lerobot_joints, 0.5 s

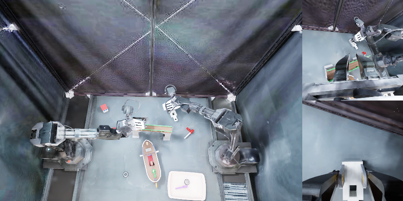R joints -43 19 13 -10 44 36, 323 -144 38, 25 9 -96, 31 -95 0, 40. L joints 8 -4 29 68 35 -129, 177 36 203, 63 -57 -53, -26 -79 55, 21. Camera -222 6 1251, 44 0 -90, 2 -100 1
{"right_j1.pos": -43.1, "right_j2.pos": 19.2, "right_j3.pos": 12.8, "right_j4.pos": -9.7, "right_j5.pos": 44.1, "right_j6.pos": 36.5, "right_grip.pos": 61, "left_j1.pos": 8.4, "left_j2.pos": -3.7, "left_j3.pos": 28.8, "left_j4.pos": 68.3, "left_j5.pos": 34.9, "left_j6.pos": -128.8, "left_grip.pos": 32}

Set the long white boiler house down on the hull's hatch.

{"right_j1.pos": -43.1, "right_j2.pos": 16.0, "right_j3.pos": 10.6, "right_j4.pos": -8.6, "right_j5.pos": 50.1, "right_j6.pos": 35.0, "right_grip.pos": 0, "left_j1.pos": 8.4, "left_j2.pos": -3.7, "left_j3.pos": 28.8, "left_j4.pos": 68.3, "left_j5.pos": 34.9, "left_j6.pos": -128.8, "left_grip.pos": 34}
